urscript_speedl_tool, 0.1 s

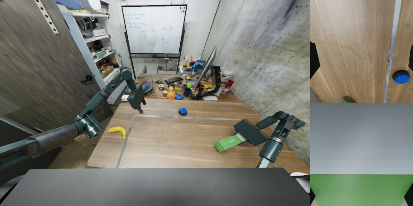R 601 659 267, -31 95 -9, 31 1 -95, 52. L -92 467 426, 24 97 -3, 15 0 99, 80. Base. Camera 721, -1 70 71, 100 1 0

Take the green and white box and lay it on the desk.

speedl(in_tool([0.090, 0.227, -0.070, -0.05, 0.11, -0.19]), a=5) # right
rq_move(218) # right
speedl(in_tool([0.000, 0.000, 0.000, 0.00, 0.00, 0.00]), a=5) # left
rq_move(0) # left
set_base([0.000, 0.000, 0.00])
